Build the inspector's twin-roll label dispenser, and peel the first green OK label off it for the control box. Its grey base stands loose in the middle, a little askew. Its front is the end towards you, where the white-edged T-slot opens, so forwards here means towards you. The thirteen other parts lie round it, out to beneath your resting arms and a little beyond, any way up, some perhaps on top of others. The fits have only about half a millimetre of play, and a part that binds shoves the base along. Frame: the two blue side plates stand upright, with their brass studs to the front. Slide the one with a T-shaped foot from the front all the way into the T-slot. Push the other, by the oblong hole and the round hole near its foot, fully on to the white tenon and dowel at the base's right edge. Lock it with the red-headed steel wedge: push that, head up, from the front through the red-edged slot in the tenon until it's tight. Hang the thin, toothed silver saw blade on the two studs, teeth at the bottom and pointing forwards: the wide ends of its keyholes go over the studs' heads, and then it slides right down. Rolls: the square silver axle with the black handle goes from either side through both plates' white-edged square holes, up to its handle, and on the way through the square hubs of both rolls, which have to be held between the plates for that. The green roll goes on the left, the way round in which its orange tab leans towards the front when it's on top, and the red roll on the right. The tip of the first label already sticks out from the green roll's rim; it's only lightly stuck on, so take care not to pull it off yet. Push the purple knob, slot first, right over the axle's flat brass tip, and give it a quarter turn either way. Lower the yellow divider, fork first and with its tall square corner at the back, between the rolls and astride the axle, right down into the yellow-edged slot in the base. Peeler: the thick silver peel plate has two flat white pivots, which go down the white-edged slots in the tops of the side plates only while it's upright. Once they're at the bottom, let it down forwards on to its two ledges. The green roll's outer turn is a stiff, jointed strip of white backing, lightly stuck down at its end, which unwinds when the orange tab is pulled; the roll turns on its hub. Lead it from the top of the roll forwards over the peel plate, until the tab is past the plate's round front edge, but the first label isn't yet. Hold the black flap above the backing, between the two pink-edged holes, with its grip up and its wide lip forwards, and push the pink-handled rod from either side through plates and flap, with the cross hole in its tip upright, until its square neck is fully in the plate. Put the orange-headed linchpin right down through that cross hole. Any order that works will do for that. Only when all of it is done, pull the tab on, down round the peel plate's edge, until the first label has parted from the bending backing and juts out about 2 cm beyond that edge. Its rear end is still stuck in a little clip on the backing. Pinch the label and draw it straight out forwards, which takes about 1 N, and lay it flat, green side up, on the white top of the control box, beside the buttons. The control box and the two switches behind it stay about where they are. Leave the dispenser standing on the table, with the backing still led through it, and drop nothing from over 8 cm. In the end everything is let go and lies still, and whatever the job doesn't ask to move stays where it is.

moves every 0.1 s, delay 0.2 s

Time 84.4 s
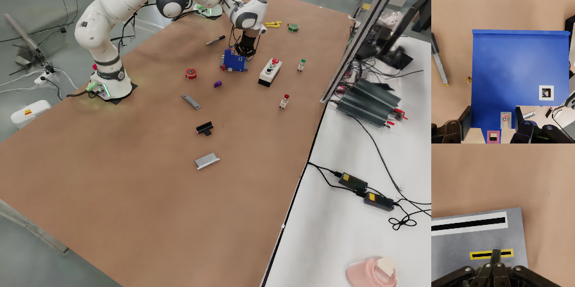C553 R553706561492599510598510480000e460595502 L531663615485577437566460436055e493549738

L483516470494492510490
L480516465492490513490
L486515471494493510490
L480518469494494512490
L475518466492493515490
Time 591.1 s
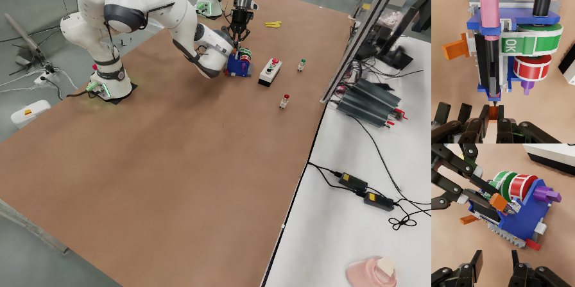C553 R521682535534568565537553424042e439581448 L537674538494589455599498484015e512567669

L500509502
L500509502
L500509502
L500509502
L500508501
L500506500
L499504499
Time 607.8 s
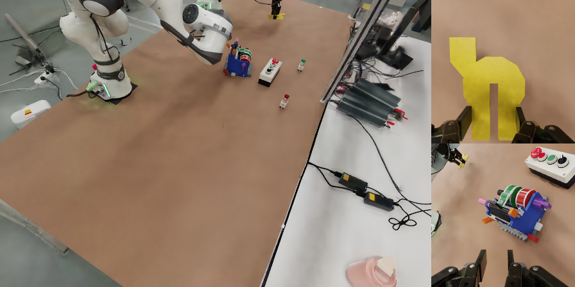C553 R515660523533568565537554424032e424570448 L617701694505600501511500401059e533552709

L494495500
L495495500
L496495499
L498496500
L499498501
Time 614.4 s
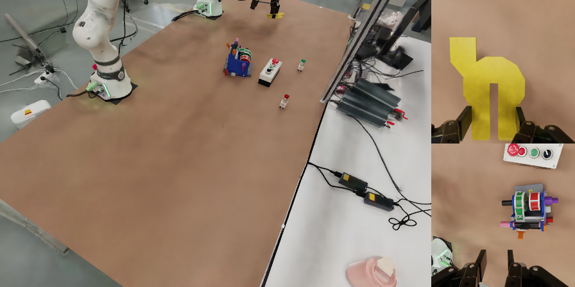C553 R553622546490591540474537411032e443570494 L615700694504600500511500401059e532551712

R502500504503497499500
R502500502
hold
hold
hold
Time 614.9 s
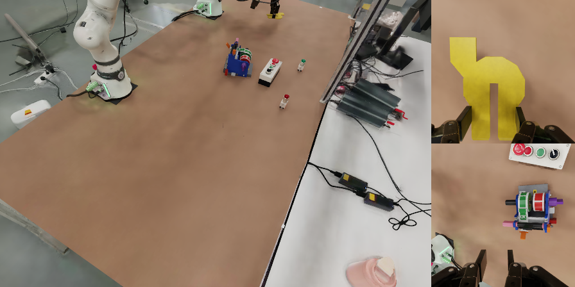C553 R553622547490590542477539411032e443570494 L615700694504600500511500401059e532551712

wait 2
L494497490498503501490
R502501500 L488493481496507502490
R502501500 L481488469493511502490
R502501500 L475483461490515503490
R502501500 L472480459488515503490
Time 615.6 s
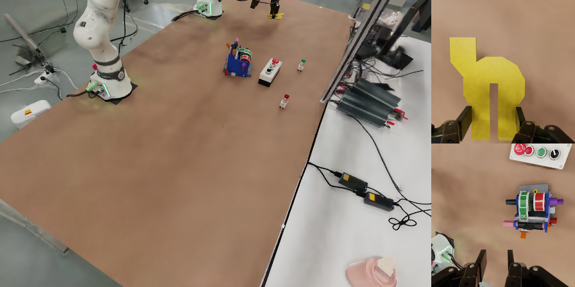C553 R553622547490590542477539411032e443570495 L614700691504600500507500400059e531551712

L468476457485516504490
L464475456484516504490
L462475456483517504490
L460475455483517503490
L460475455483517502490
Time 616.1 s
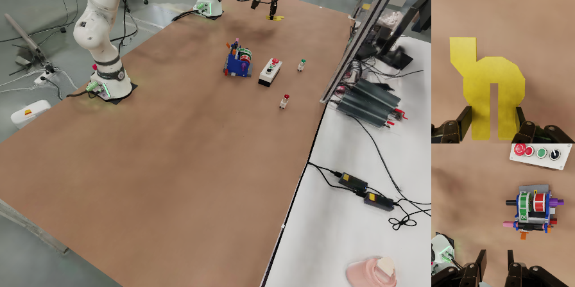C553 R554622547489590543477539411032e444571495 L608695676501599490488490401059e528550716

L460475456484517502490
L460475456484517502490
L461475456484517501490
L462475456483517501490
L462475457483516500490
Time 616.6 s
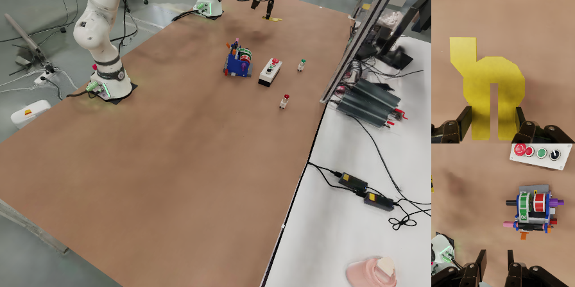C553 R554622547490590543477539411032e444571495 L598689660497597476469477408059e524548722

L462475458483516500490
L463475459483516499490
L464475459483516498490
L465475459483516498490
L466476460483515497490
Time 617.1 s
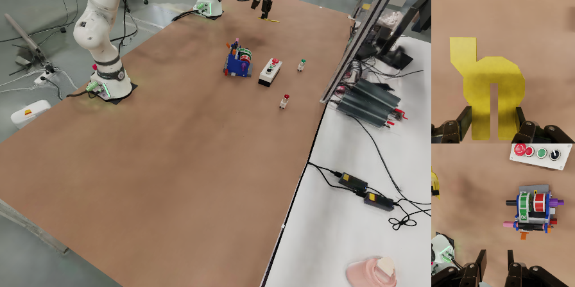C553 R554622547490590543477539411032e444571495 L588683644492593463452464420059e522548725

L467476461483515497490
L468476462483514496490
L469475462483514496490
L470474462482514496490
L470474461482514495490
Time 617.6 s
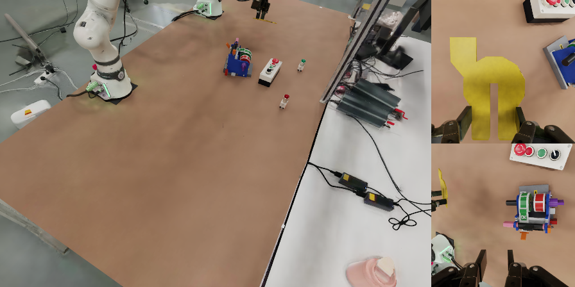C553 R554622547490590543477539411032e444571495 L578677628489587452436456436059e522548726

L472473461482513495490
L473473460483513495490
L473473460483513494490
L475473460483513494490
L475474461483512493490
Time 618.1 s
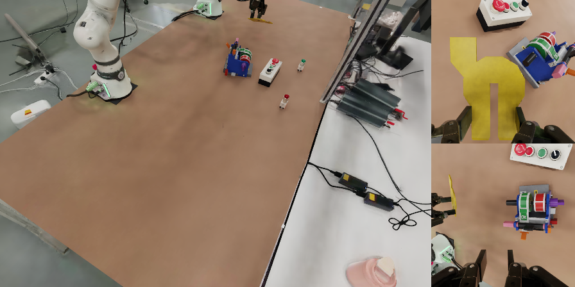C553 R554622547489590543477540411032e444571495 L567670611485577439423452458059e524548725

L476475461483511493490
L477476462484511493490
L479478462485511492490
L481480461485510491490
L481482460486510491490
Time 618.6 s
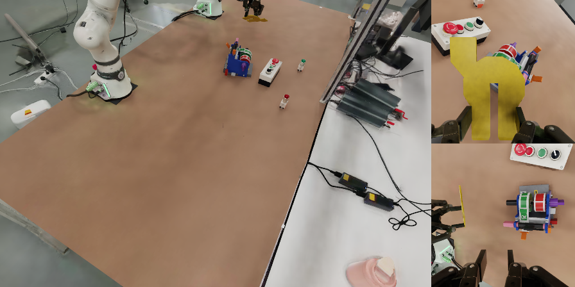C553 R554622547489590543477540411032e444571495 L558663597481567428415452478059e524548722

L481484459486510490490
L481485458486510490490
L484487461487508490490
L485487460487508490490
L484487460487507489490
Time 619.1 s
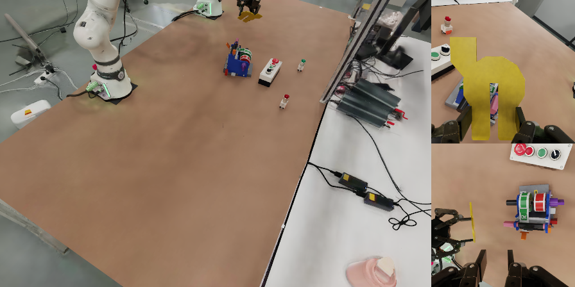C553 R554622547489590543477540411032e444571495 L549655583478556420409459497059e522548716

L488489468490506491490
L489490470491505491490
L490490473491504492490
L492490475491504493490
L493491479492503494490
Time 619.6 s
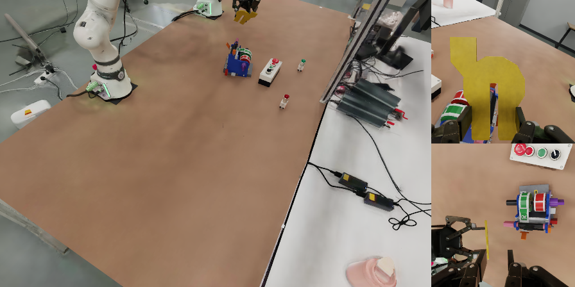C553 R554622547489590543477540411032e444571495 L542652571477548416405469509059e517549708

L495492482493502495490
L497493484493502495490
L497493486494501496490
L499494489495501497490
L499494490495501497490
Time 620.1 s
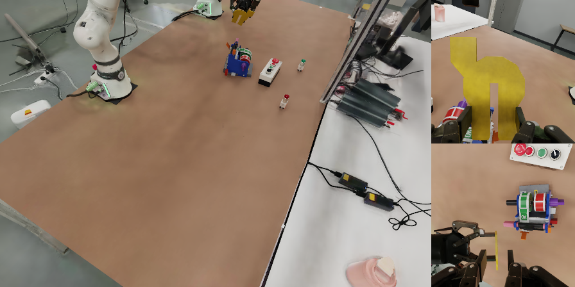C553 R554622547489590543477540411032e444571495 L539650565476544413404475514059e514549703

L499493490495501497490
L499493489494501496490
L499494491495500497490
L501496493496500498490
L502496495497499498490
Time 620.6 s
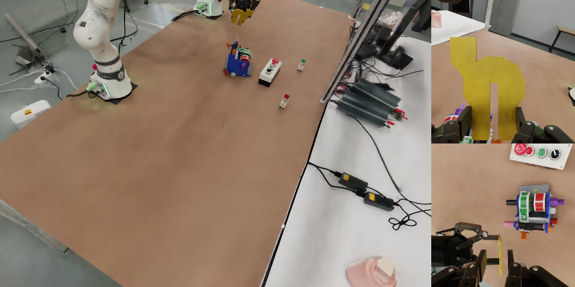C553 R553622547489590543477540411032e444571495 L538648562475542413404478517059e513550702

L503496496497499498490
L503496497497499499490
L503496497497499499490
L502497498
L502498498
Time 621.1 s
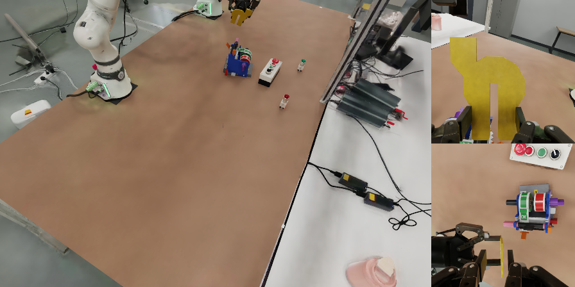C553 R553622547489590543477540411032e444571495 L538648562476541412404479516059e512550701

L502499499
hold
hold
hold
hold
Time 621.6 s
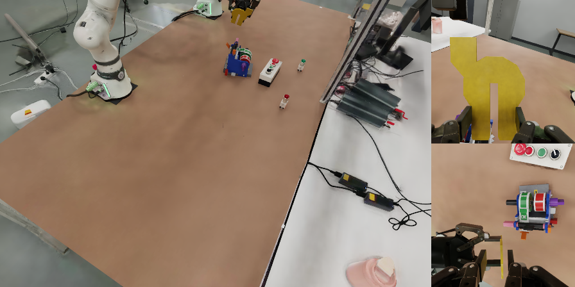C553 R553622547489590543477540411032e444571495 L538648561476540411404480517059e512550701

hold
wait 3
R498506501502499499500
R497512502504498499500
R497517505505498499500
R496519507506498498500
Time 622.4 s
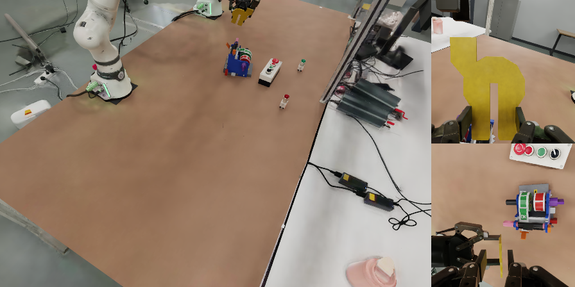C553 R553623547489590543476540411032e444570494 L538648561477539411404479516059e512550701

R497519509505498498500
R497516510504498498500
R498510508503498498500
R499507508503498498500
R501505507502498497500
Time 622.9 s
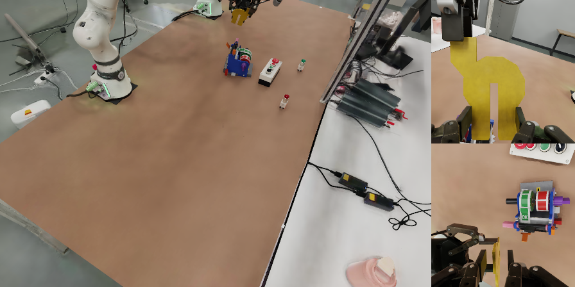C553 R551631550488588545476542412032e442569494 L538648561477539411404479516059e512550701

R501505507502498497500
R501506507502498497500
R501506508502498497500
R502505507502498498500
R502504507502498498500
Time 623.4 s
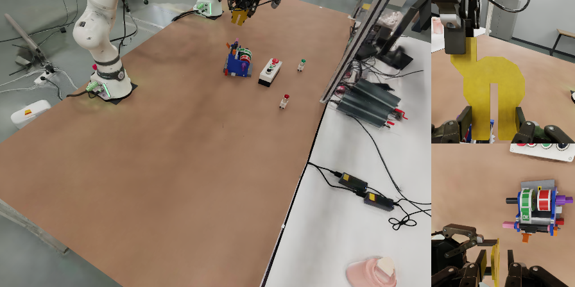C553 R551633551489588545476542412032e441568494 L538648561477539411404479516059e512550701

R503503506502498497500
R504502506502498497500
R504501506502498497500
R503500505502498497500
R503499505502498497500
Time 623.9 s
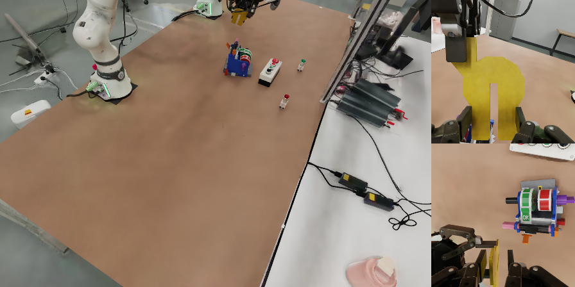C553 R550635551488588545476542412032e441568494 L538648561477539411404479516059e512550701

R503499505502497498500
R503499505502497498500
R503499504502498498500
R504499502
R503500500
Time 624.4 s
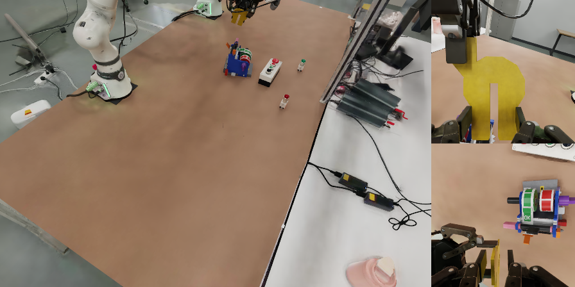C553 R551634553489588547479544413032e441568494 L538648561477539411404479516059e512550701

R502501499
hold
hold
hold
hold
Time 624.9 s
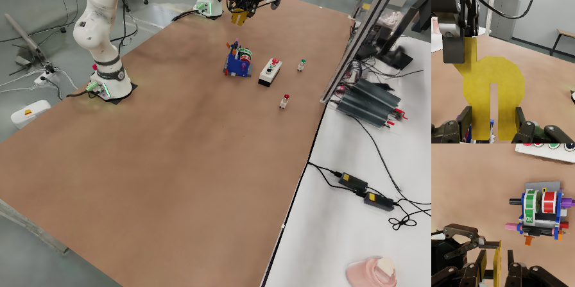C553 R551635553489588547479544413032e441568494 L538648561476539411404479516059e512550701

R501500500500500500468
R501500500500500500469
R501500500500500500470
R501500500500500500485
R501500500500500500495
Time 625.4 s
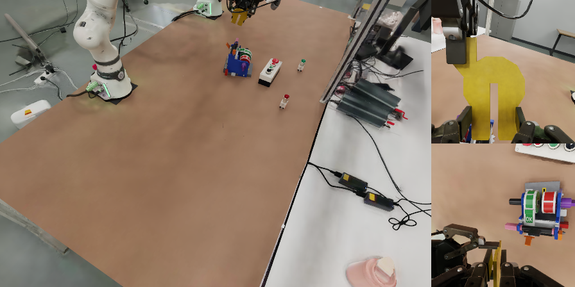C553 R551635553489588547479544413004e441568495 L538648561476539411404479516059e512550701

hold
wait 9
L499500500500500500516
L499500500500500500516
L500500500500500500516
L500500500500500500512
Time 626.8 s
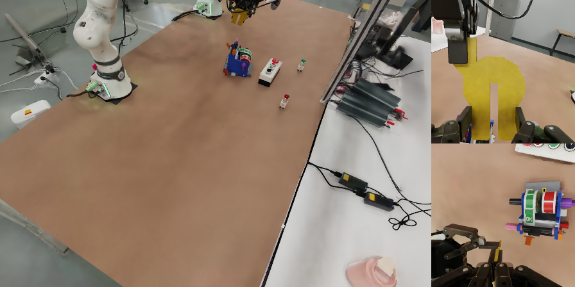C553 R551634553490588547479544413004e441568495 L538648561476539411404479517068e512550701

hold
hold
hold
hold
hold
hold
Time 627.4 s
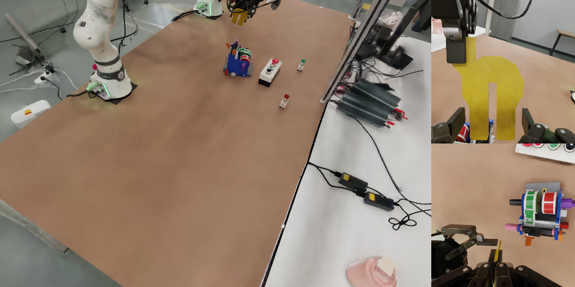C553 R551635553490588547479544413004e441568495 L538648561476539411404479517074e512550701

hold
L502497508
L504493515
L506490522
L506486528
L504483530
L502482528
L501482525
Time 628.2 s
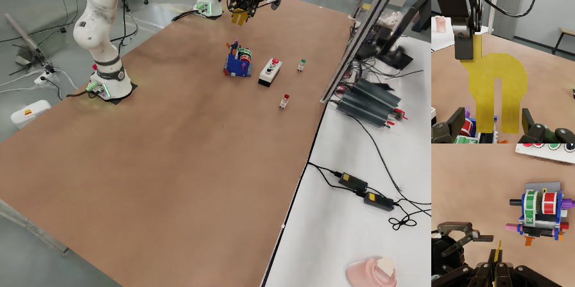C553 R552635553490588547479544413004e442569495 L540648565478541411403480515074e514549704

L500484523
L500486520
L500487519
L501488519
L501488519
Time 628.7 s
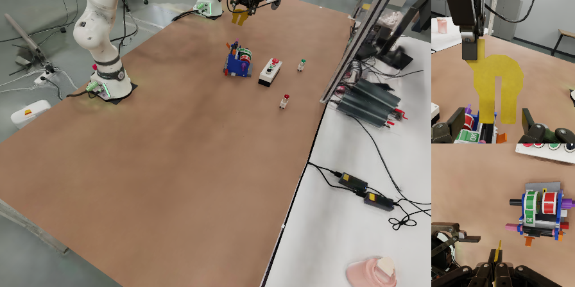C553 R552635553490588547479544413004e442569495 L541645570478540411403479515074e519548711

L500489516
L499489514
L498490511
L498491510
L499492509
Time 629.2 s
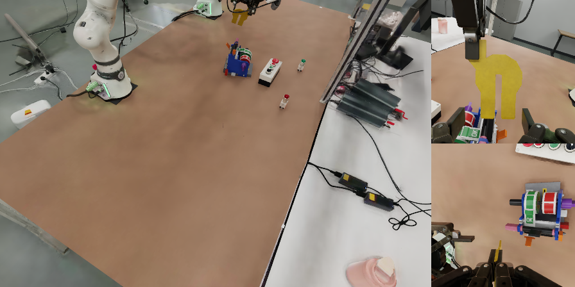C553 R552635553490588547479544413004e442569495 L542644572477540411403479515074e521548715

L499492509
L499491508
L498492506
L498495504
L498498502
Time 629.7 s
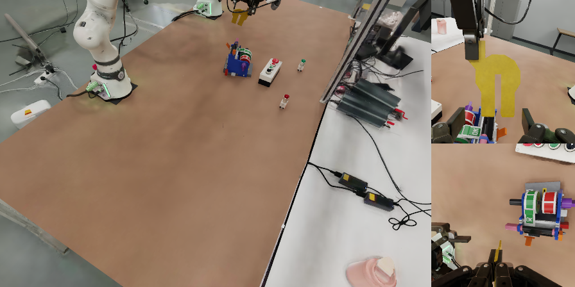C553 R551635553489588547479544413004e442569495 L542642574477540411403480516074e522548717

hold
L500503498
L501504497
L501503497
L502503497
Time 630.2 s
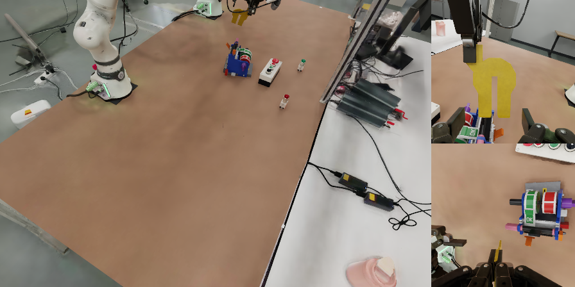C553 R551635553489588547479544413004e442569495 L541641575476539411404479517074e523548720

L502503497
L502503497
L502503497
L502503497
L502503497
L502503497
L501502497
L501501497
L501500497
L500499498
hold
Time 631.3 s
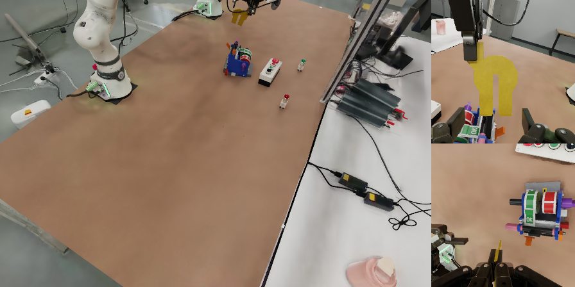C553 R551635553489588547479544413004e442569495 L542642575477540411403480517074e523548719

hold
hold
hold
R504501498496500499496 L503510501501501499466
R509501496491500498496 L507521501502501497466
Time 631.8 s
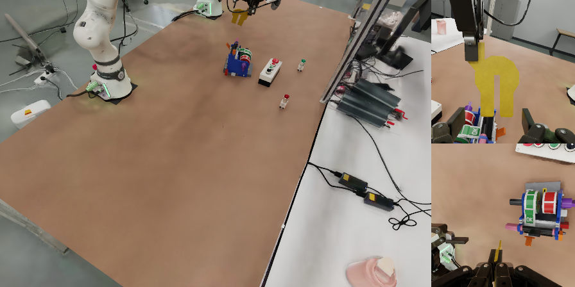C553 R551635553489588547479544413004e442569495 L542642574477540411403480516074e522548717

R514501495487500497496 L513535502503501495467
R518501498485500497496 L519545502504501493484
R521503499484500497496 L522548502504501492500
R524507498483500497496 L524549501503500491500
R526511497483500496496 L525548499503500491500
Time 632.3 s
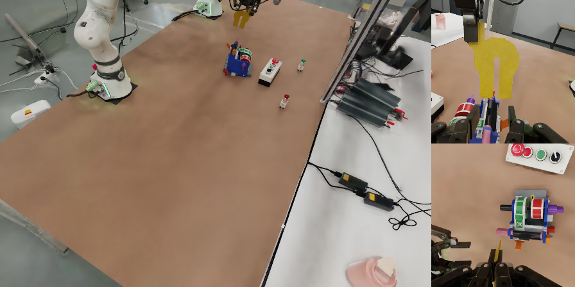C553 R554634550492594533482531407004e443571497 L544652575477545414403482517040e519549710

R526512497484500496496 L524543498502499491500
R525523498485500496496 L525543497502499491500
R524534497485500497496 L526542497502500491500
R519532499488500498496 L522532497501500493500
R516534500490500498496 L521529497500499493500
